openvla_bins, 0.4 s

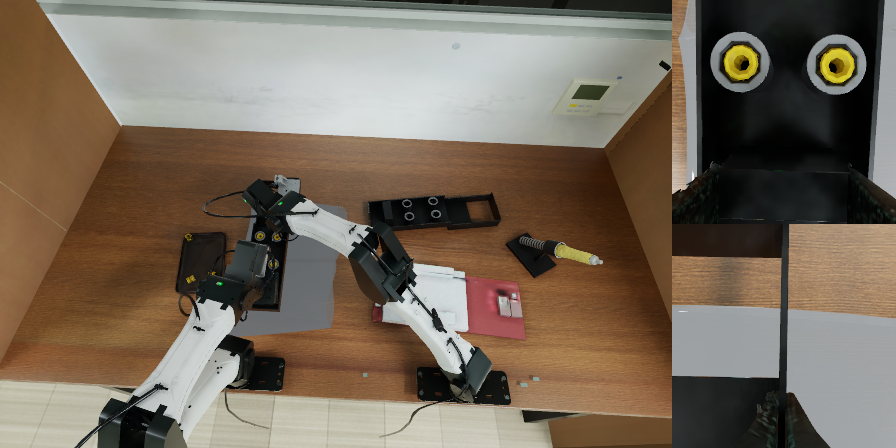R -122 -32 1031, 3 -13 99, 100 5 -2, 3. L -180 145 893, 2 8 100, 100 4 -2, 59. Camera 925, 2 -52 -85

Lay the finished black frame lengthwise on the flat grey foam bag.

127 136 143 127 128 129 0 128 136 142 128 128 128 47
